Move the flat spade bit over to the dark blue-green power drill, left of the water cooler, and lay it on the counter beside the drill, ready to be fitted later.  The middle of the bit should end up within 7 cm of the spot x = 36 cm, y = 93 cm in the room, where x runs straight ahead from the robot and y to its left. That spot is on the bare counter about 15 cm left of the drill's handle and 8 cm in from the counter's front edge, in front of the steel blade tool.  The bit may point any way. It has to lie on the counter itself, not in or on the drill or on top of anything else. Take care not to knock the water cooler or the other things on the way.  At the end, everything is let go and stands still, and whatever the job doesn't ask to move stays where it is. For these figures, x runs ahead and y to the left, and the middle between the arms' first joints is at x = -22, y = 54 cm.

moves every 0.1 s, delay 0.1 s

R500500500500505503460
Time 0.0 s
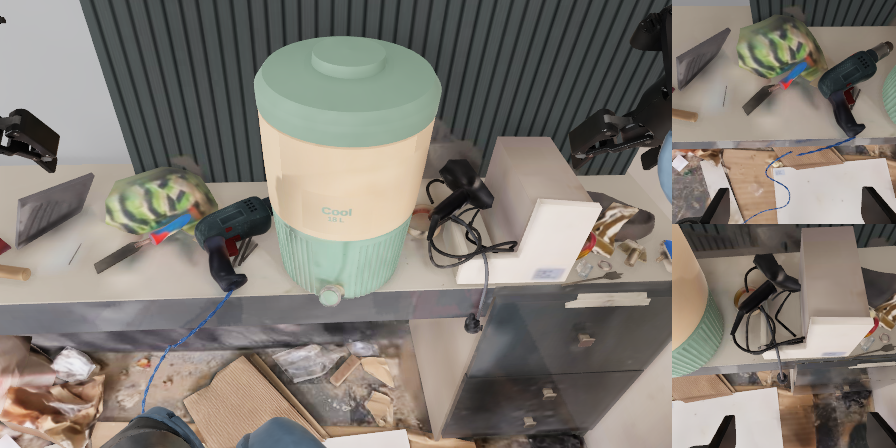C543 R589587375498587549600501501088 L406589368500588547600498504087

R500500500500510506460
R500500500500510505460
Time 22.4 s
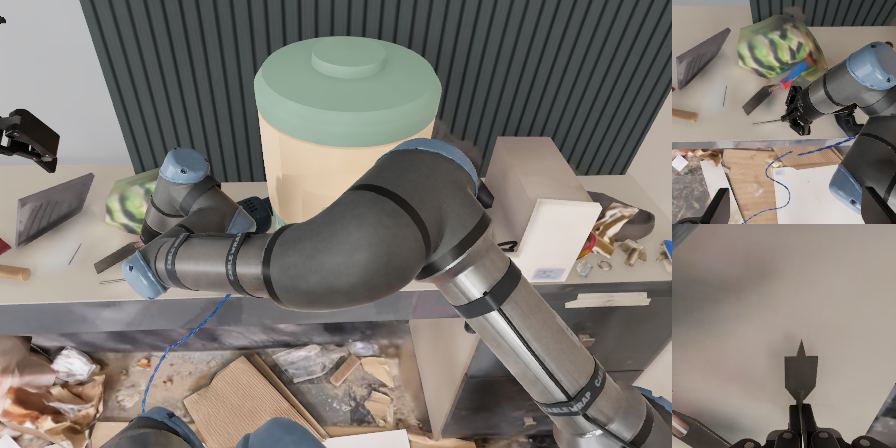C543 R404691415456590500521510403005 L406589368500588547600498504087

hold
hold
R500499500500500500517
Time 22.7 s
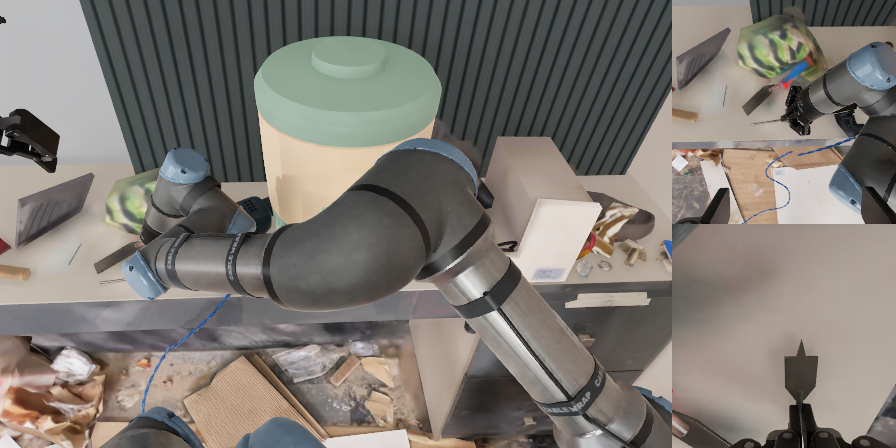C543 R404691415456590500521510403005 L406589368500588547600498504087

R500498500500500500517
R500498500500500500535
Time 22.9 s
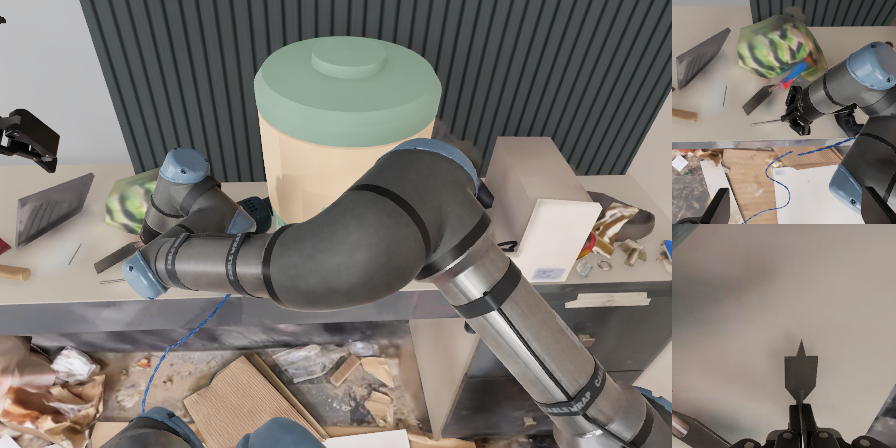C543 R404691415456590500521510403005 L406589368500588547600498504087

R500497500500500500535
R500490500500500500540
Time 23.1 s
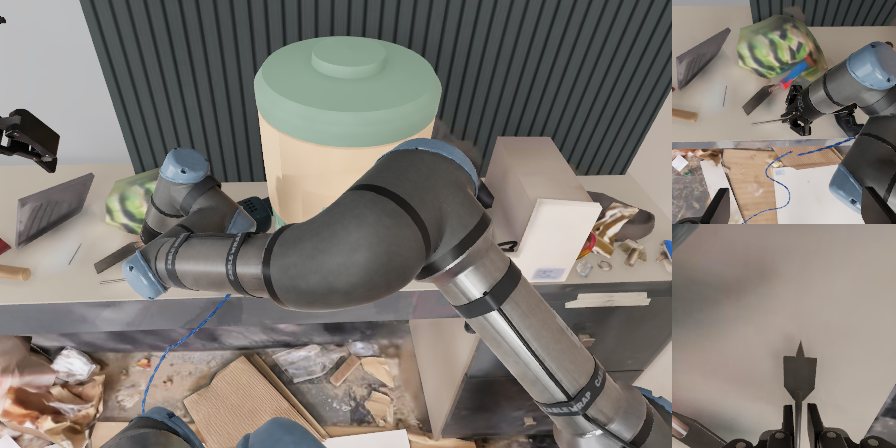C543 R404691415456590499521510403018 L406589368500588547600498504087

R500483500500500500540
R501468499500500500540
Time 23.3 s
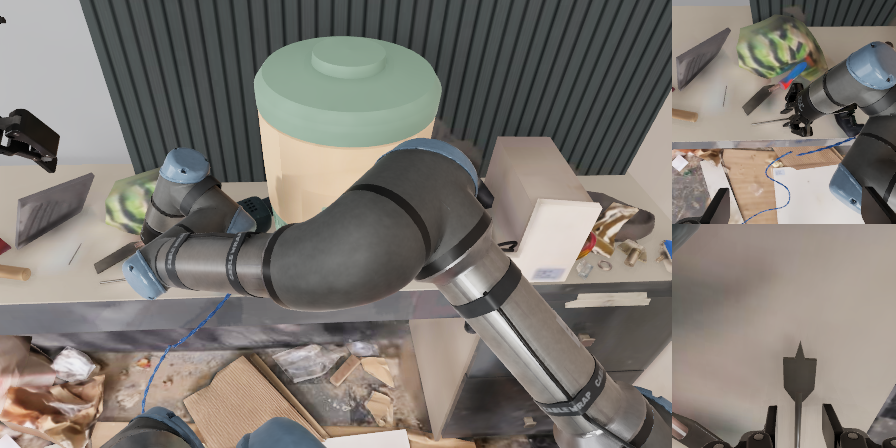C543 R404691415456590499521509403037 L406589368500588547600498504087

R503456498500500500540
R505453497500500500538
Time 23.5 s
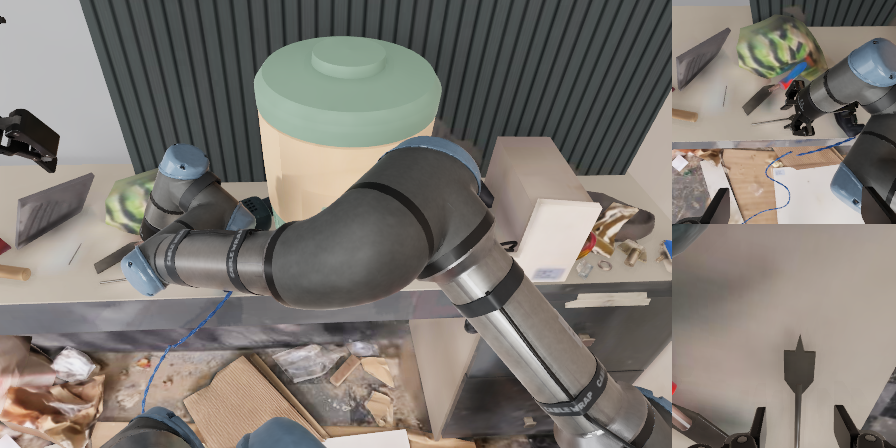C543 R405688415456590499521509403055 L406589368500588547600498504087

R506453496501500501528
R505465496501500501517
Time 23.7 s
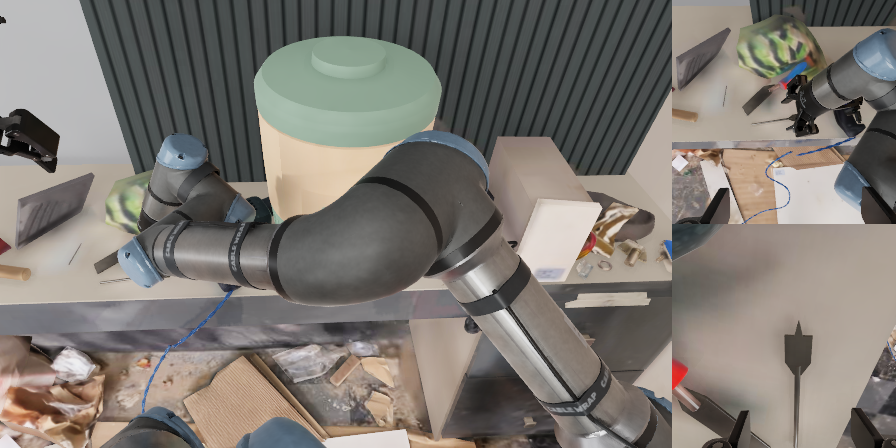C543 R405683415456590499521509403074 L406589368500588547600498504087

R504477497500500501509
R502487498
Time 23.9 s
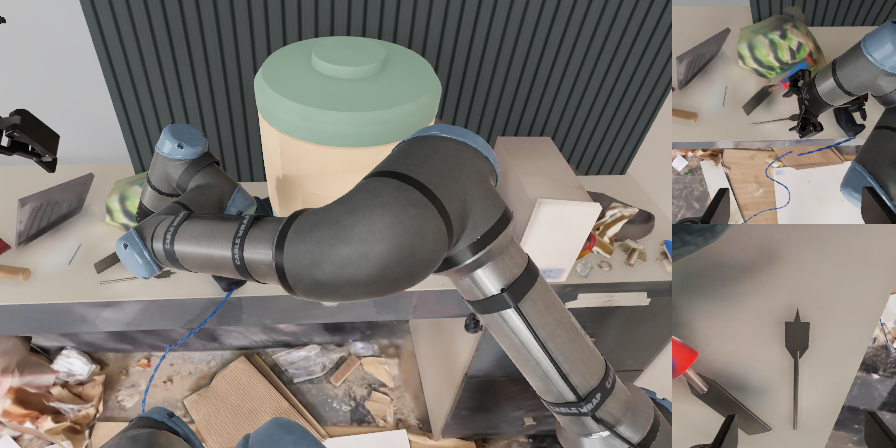C543 R406678414456590499521510403086 L406589368500588547600498504087

R501492499
R501495499
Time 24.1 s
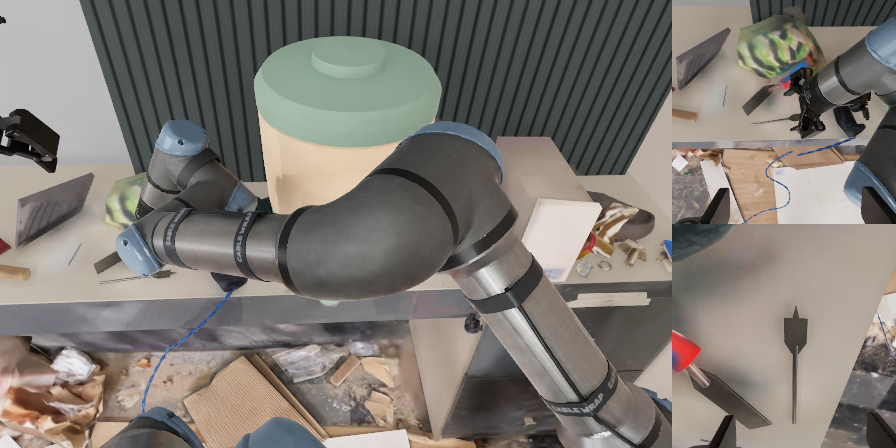C543 R406676414456590499521509403087 L406589368500588547600498504087

R500497499
R500497499
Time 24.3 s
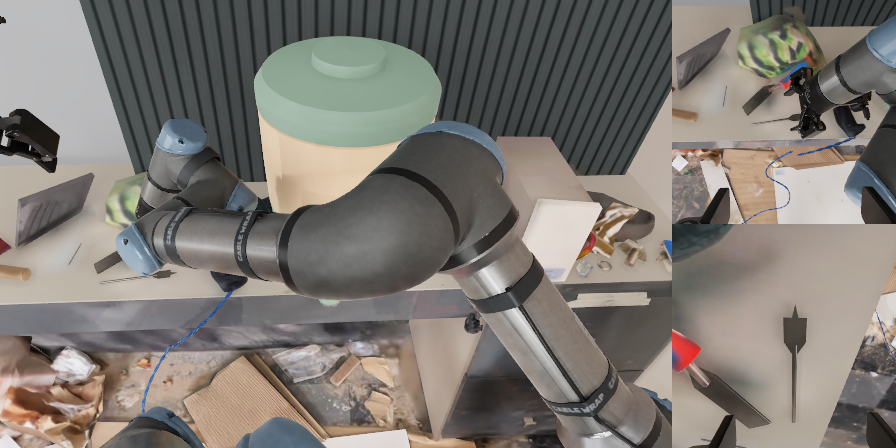C543 R406676414456590499521509403087 L406589368500588547600498504087

R500498499
R500498500
R500498500
R500498500
R500498500
R500498500
R500498499
R500498499
hold
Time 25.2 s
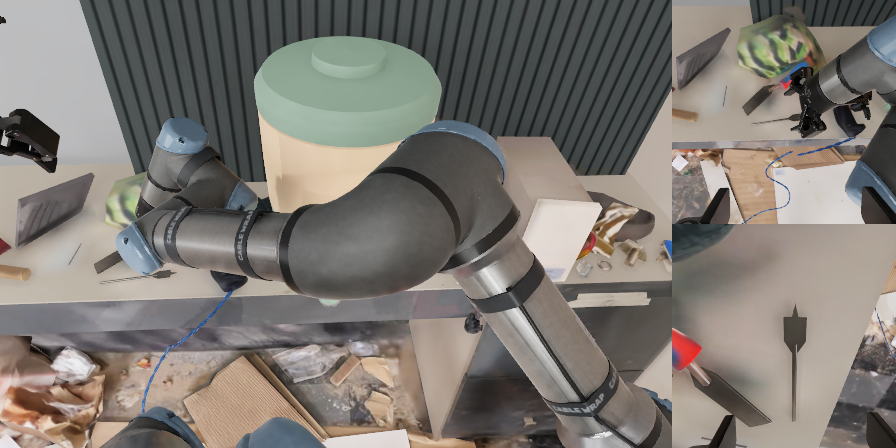C543 R406675414456590499521509403087 L406589368500588547600498504087

hold
hold
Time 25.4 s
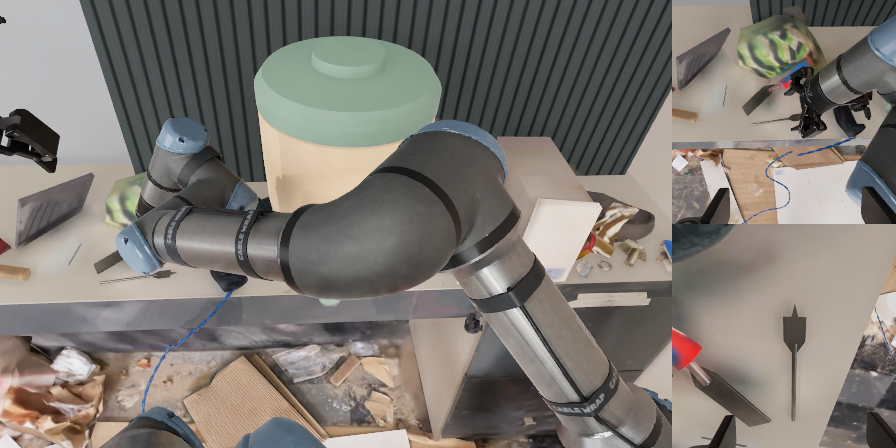C543 R406675414456590499521509403087 L406589368500588547600498504087

hold
hold
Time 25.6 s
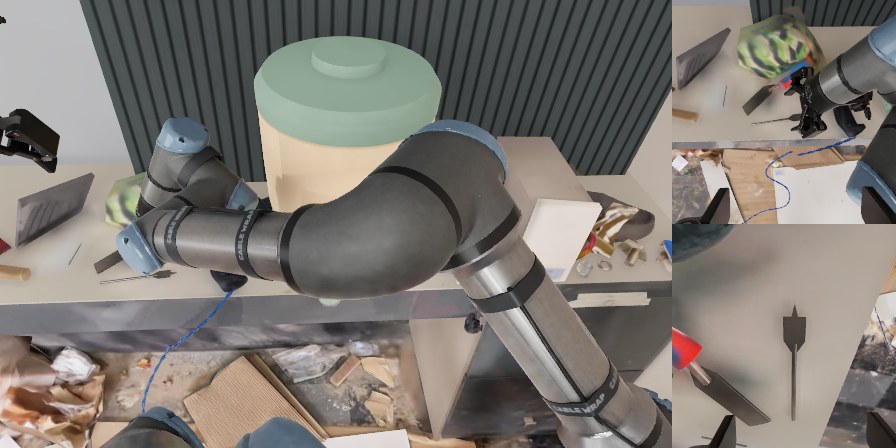C543 R406675414456590499521509403087 L406589368500588547600498504087

hold
hold
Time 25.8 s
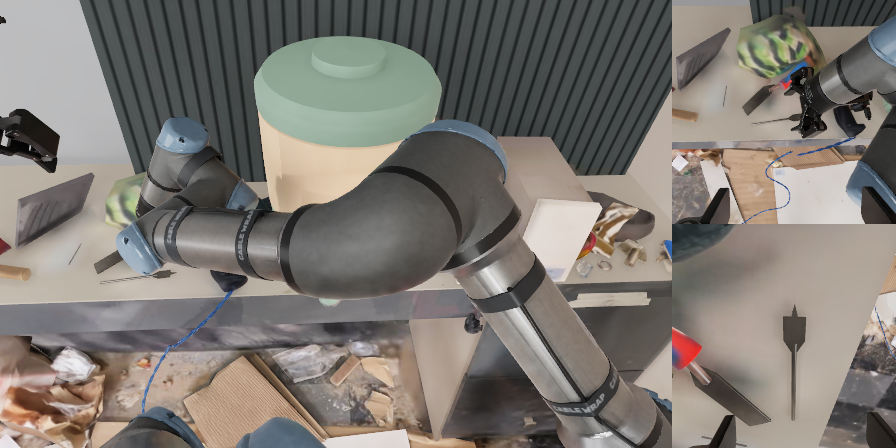C543 R406675414455590499521509403087 L406589368500588547600498504087

hold
hold
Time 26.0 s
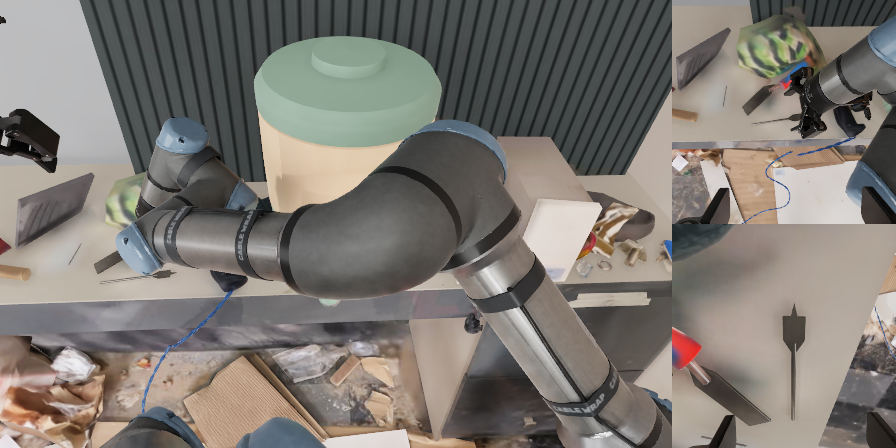C543 R406675414455590499521509403087 L406589368500588547600498504087

hold
hold
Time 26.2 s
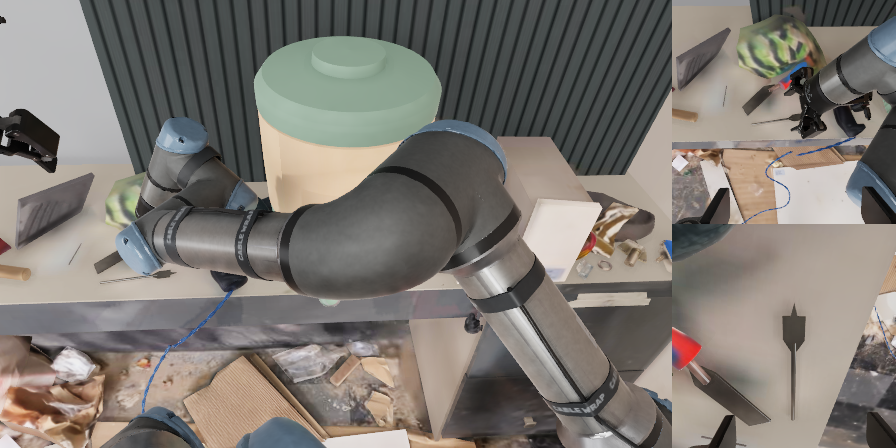C543 R406675414455590499521509403087 L406589368500588547600498504087

hold
hold
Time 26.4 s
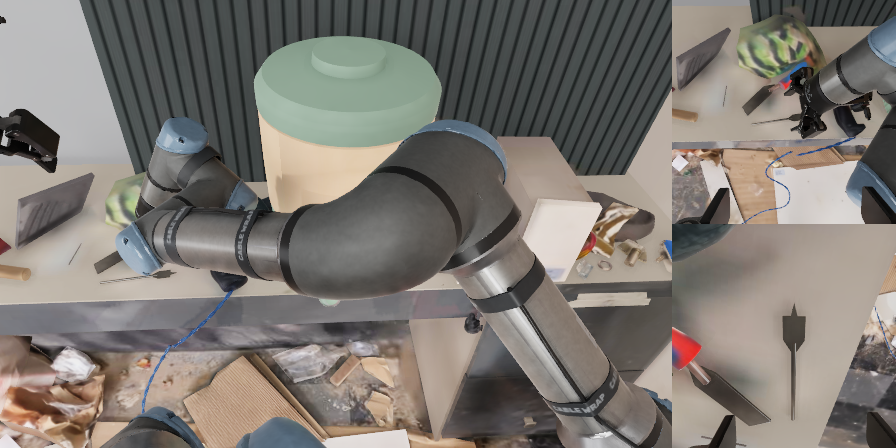C543 R406675414455590499521509403087 L406589368500588547600498504087

done
